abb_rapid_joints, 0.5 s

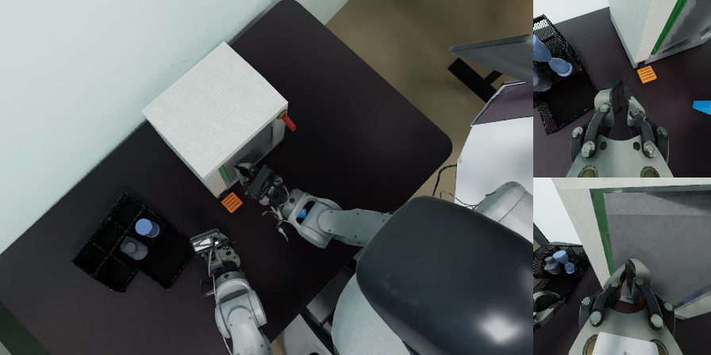R joints -85 -87 52 -99 -93 26 8, 479 7 199, 98 21 -5, 21 -98 -1, 0. L joints 98 -65 -72 -115 72 2 -32, 413 156 106, 78 -32 -54, -38 -92 0, 0. Camera 253 126 1334, 14 -13 -98, -70 -71 0
T_ROB_R: MoveAbsJ [-85.0,-87.0,52.1,-99.1,-92.5,25.9,8.2], vmax, fine, tool0;
T_ROB_R: g_MoveTo 0.0;
T_ROB_L: MoveAbsJ [97.7,-65.4,-72.3,-115.4,71.9,2.2,-32.3], vmax, fine, tool0;
T_ROB_L: g_MoveTo 0.0;

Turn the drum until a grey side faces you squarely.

T_ROB_R: MoveAbsJ [-83.4,-88.8,51.7,-96.7,-92.9,26.3,7.9], vmax, fine, tool0;
T_ROB_R: g_MoveTo 0.2;
T_ROB_L: MoveAbsJ [97.6,-65.4,-72.6,-115.8,71.7,2.0,-32.0], vmax, fine, tool0;
